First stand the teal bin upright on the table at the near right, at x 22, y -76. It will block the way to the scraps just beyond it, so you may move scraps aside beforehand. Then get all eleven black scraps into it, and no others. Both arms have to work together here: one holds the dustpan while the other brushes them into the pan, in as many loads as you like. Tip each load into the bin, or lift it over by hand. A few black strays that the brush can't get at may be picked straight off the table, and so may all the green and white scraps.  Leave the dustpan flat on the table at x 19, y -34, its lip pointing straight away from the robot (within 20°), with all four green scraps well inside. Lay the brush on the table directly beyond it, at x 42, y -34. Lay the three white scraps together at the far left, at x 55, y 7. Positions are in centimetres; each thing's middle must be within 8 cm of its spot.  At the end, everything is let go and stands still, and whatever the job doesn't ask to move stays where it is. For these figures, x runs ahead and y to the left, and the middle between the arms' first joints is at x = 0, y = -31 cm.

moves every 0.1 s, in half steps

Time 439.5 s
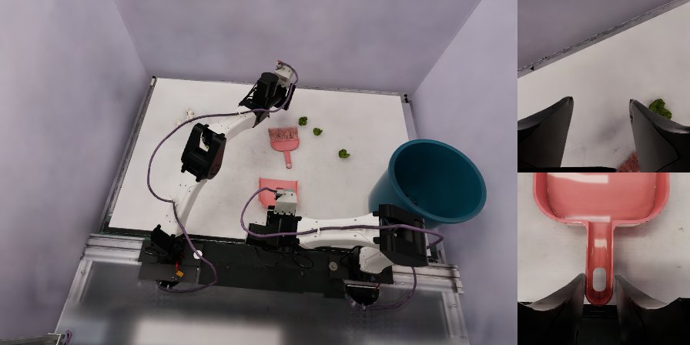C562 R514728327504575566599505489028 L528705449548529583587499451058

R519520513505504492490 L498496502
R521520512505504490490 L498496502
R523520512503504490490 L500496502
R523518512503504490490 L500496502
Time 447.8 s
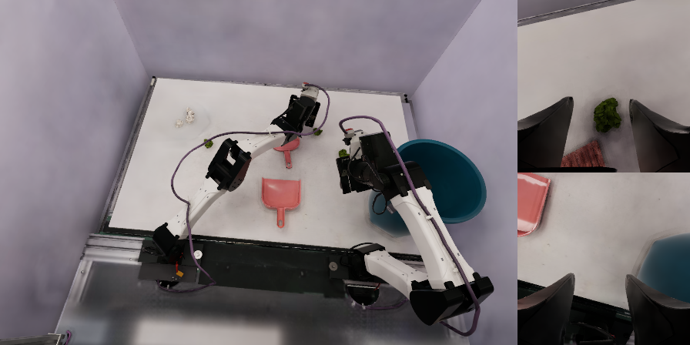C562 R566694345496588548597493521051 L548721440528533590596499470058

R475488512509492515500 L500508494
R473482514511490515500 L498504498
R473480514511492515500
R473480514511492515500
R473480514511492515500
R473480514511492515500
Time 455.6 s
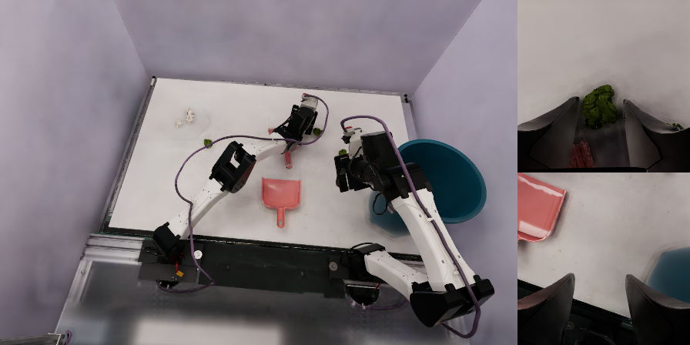C562 R562692347488585551597499525051 L549732439528533590596499471042

L496502498498500502488
L498502498498500502488
L496502498498500502488
L496502498498500502492
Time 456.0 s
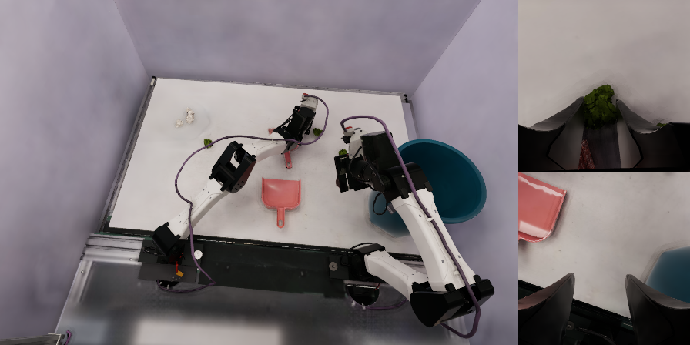C562 R562692347488585551597499525051 L549732439528533590596499471027

L496502498498500502495
L496502498
L496502498
L496502498
L496502498
L496502498
L496502498
L496502498
L496502498
L496502498
L496494498496498502495
L496486498496500502495
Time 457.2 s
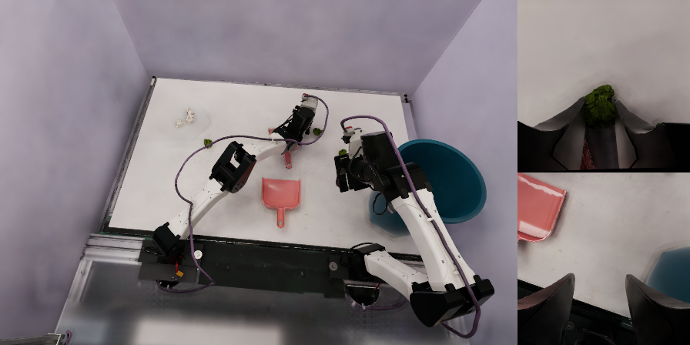C562 R562692347488585551597499525051 L549732439528533590596498471025

L496464496496498502495
L494440494496498502508
L488418479490496503500
L481396463486494503500
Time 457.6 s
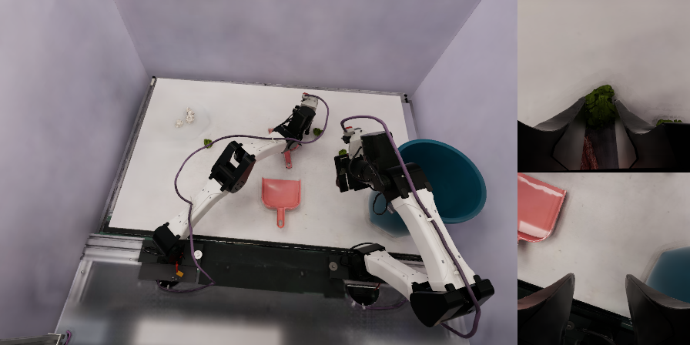C562 R562692347488585551597499525051 L548732437526537589596501471025

L475392440480492502500
L474390424478488498500
L478400428481488493500
R500502504500502500526 L478422422477486494500
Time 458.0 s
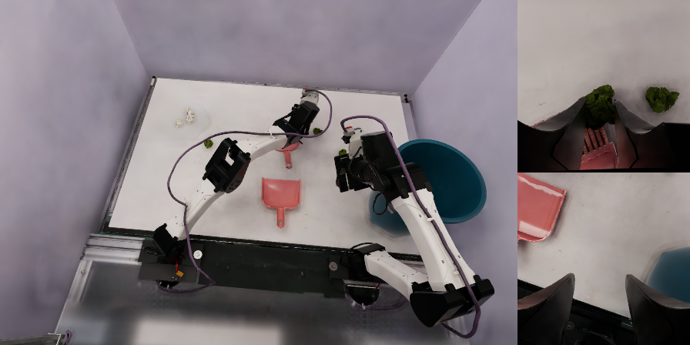C562 R562692347488585551597499525054 L544723428522548585597501475025

R500504506500506500526 L469448418473484494500
R499504508500508500519 L461466411470482498500
R497506516502516500500 L458466407468482499500
R498508526502524500500 L460456405470482496500
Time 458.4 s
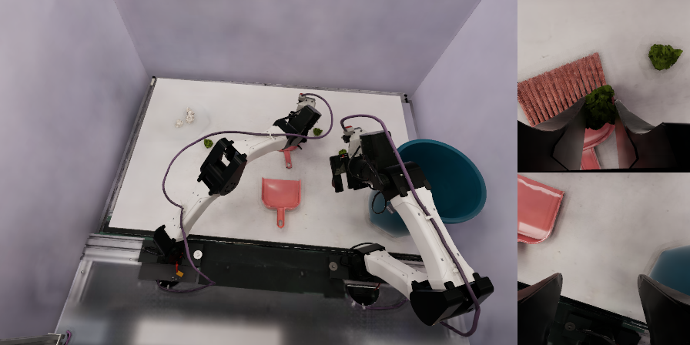C562 R562693348490585551598499522076 L539725415515562577598500481025

R496512530504528500500 L462450405469480494500
R497514536504534500500 L460452403469480494500
R497514540506540502500 L462456403467480495500
R497516542506544502500 L462464399466482497500
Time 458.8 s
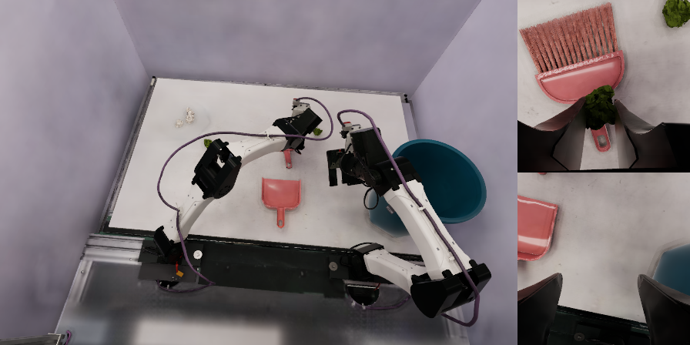C562 R562695353497585552600497510076 L533723402507573568599500490025

R500516544506546502500 L462468397464482497500
R500516544506546500500 L461470393464482497500
R500514546508546499500 L461470391464482497500
R500510546508546499500 L461468389464482497500
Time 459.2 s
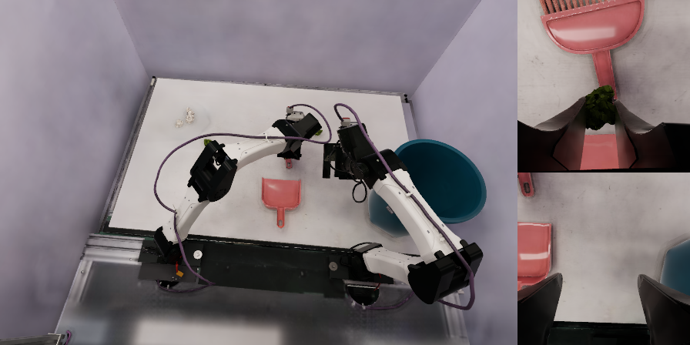C562 R562699359508585551600496491076 L528724388501583556600501497025

R500506546510548501500 L461466391462482497500
R502506546510548501500 L461468391462482497500
R502508546510548499500 L459472391462482499500
R502510544510550499500 L457480387462484499500
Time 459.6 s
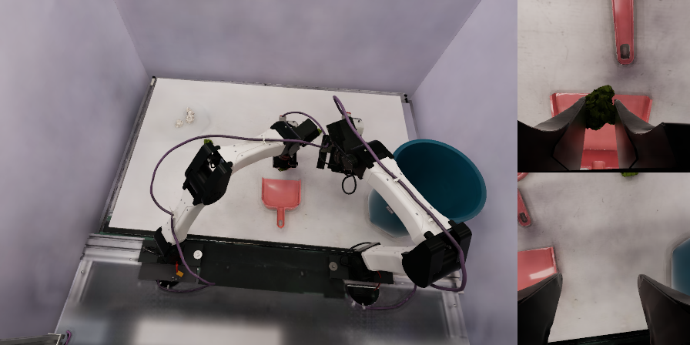C562 R562701366518585550596496472076 L522724374496591541600503504025

R501510542510548499500 L461480393466484499500
R502512544510552497500 L466496398470486498500
R504514546510556497500 L471508408476486496500
R505510534508546495500 L480506429482490495500
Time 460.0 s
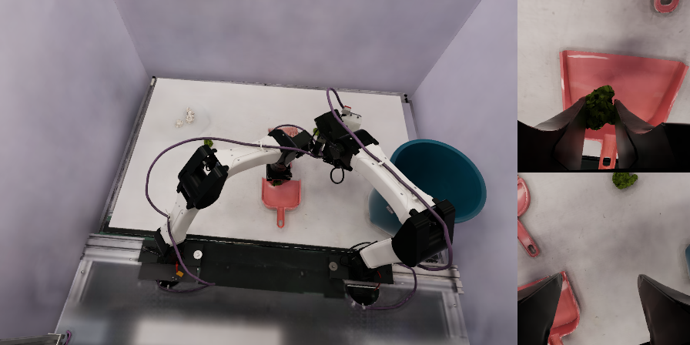C562 R561703374528583548588498453076 L515728360490596527599508509025

R509516531506548496500 L490516449489492493500
R510516529506552494500 L506520469497494488500
R509518539506560494500 L506522473499494488500
R509526541503562492500 L510516477501496488500
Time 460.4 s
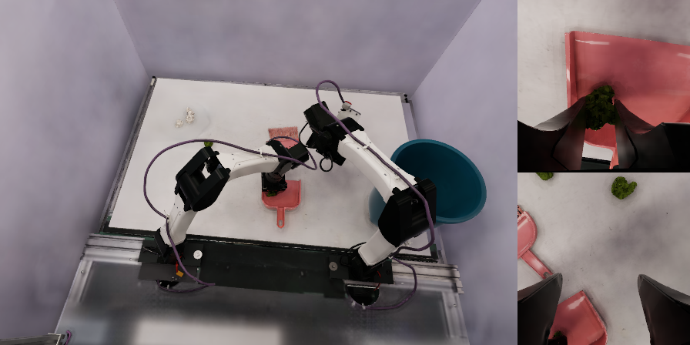C562 R560704381536582544578500437076 L512734354488597523599510511025

R513528535501564492500 L515498481503496486500
R515524531503566490500 L512490479503496486500
R516522529503566490500 L511490481501496488500
R520522526501566488500 L511486483499498490500
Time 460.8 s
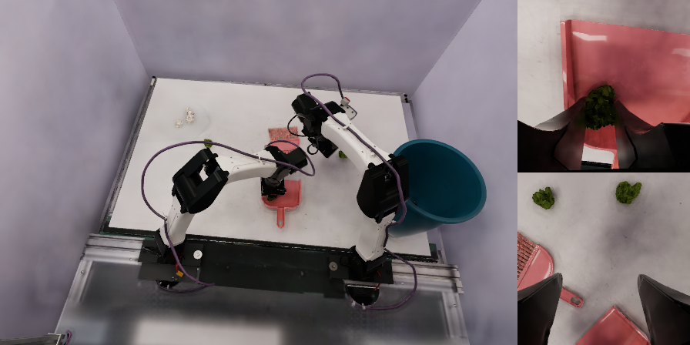C562 R559709392547582533554502416076 L512737352490596524599507511024

R539526515499558486500 L511484489499498492500
R559530507497552486500 L509482491499498492500
R585532489495538484500 L509482491499498492500
R607530487495528484500 L509482491500498494500
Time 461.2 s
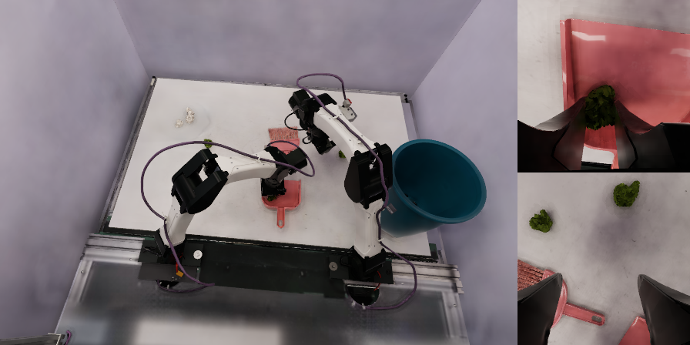C562 R564714396554581523535503406076 L512737352491596525599507511024

R603526486497518486500 L509482491500498494500
R601534484497510486500 L509482491498498494500
R593524488499502488500 L509482491498498494500
R586510493503498490500 L509482491498498494500
